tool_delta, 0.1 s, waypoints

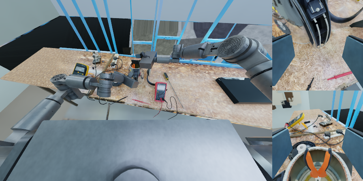R -8 375 522, -90 22 37, 39 2 92, 67. L -28 460 371, 36 77 53, 83 0 -56, 62. Base. Head 0 58. Camera 625, 0 85 53, 100 0 0

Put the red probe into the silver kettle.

R502500499500499500498 L501500498501501500501 B500500500
